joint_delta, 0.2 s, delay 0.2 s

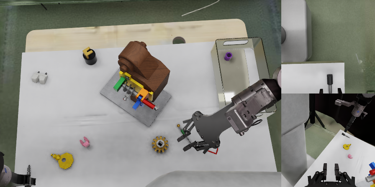R joints 88 56 -124 -105 47 -29 49, 227 -42 277, -42 80 -43, 84 52 16, 17. L joints 69 89 -17 -113 69 -37 -31, 156 400 72, -8 0 -100, -5 100 0, 34. Camera 112 64 964, 32 -1 -95, -3 -100 0

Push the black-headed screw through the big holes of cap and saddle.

R500500500500500500500499 L537564518520482566533501
